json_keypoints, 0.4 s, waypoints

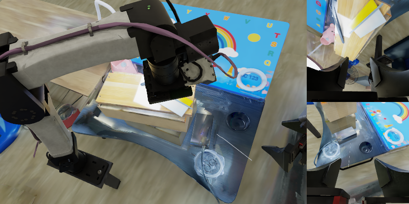R 248 -251 155, 38 88 -30, 92 -39 0, 86. L 230 66 282, 22 14 -97, -86 -45 -26, 55. Camera -34 -135 761, 40 34 -85, 37 -91 -19
{"right": {"points": [203.4, -356.3, 190.7, 199.7, -230.1, 154.9, 297.3, -272.0, 154.7]}, "left": {"points": [204.2, 49.3, 397.7, 198.3, 49.3, 272.2, 262.1, 82.9, 291.3]}}

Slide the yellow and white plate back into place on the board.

{"right": {"points": [203.4, -356.3, 191.0, 199.4, -230.0, 155.1, 297.7, -272.2, 155.1]}, "left": {"points": [220.4, 47.7, 381.4, 199.1, 47.9, 256.1, 279.9, 65.8, 270.6]}}
